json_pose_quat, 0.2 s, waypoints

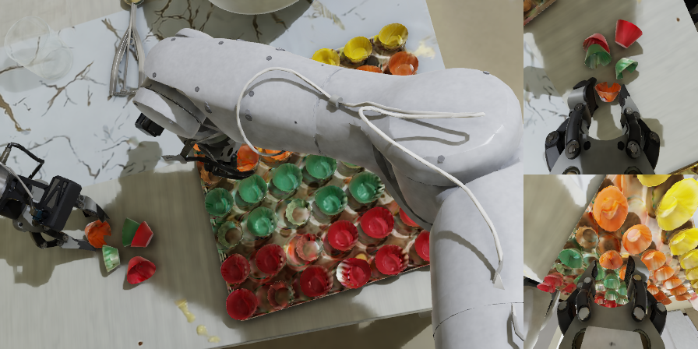R 452 -12 42, 2 5 -100, 78 -63 -1, 51. L 397 241 20, -33 -55 -77, -86 51 0, 36. Camera 103 -218 874, 34 20 -92, -15 -95 -27
{"right": {"position": [0.452, -0.012, 0.042], "rotation": [0.017, -0.902, -0.431, -0.021], "gripper": 0.051}, "left": {"position": [0.397, 0.241, 0.020], "rotation": [0.297, 0.466, -0.816, 0.169], "gripper": 0.036}}

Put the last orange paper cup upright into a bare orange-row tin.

{"right": {"position": [0.451, -0.012, 0.050], "rotation": [0.024, -0.904, -0.427, -0.022], "gripper": 0.052}, "left": {"position": [0.396, 0.240, 0.029], "rotation": [0.298, 0.467, -0.814, 0.173], "gripper": 0.034}}
